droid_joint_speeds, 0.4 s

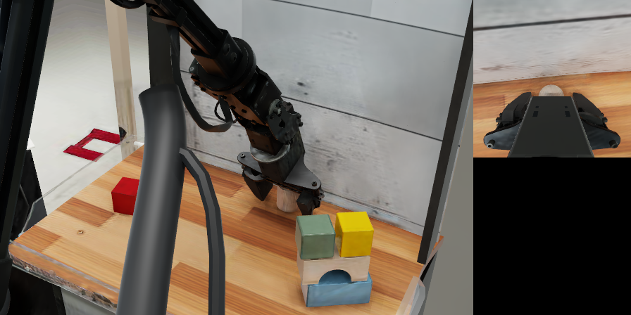R joints -4 27 23 3 17 -1, 386 -35 18, 41 -5 -91, -12 -99 0, 55. Camera -136 -258 436, 74 40 -54, 48 -88 0

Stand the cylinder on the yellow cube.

[0.00, 0.00, 0.00, 0.00, 0.00, 0.00, 0.00]
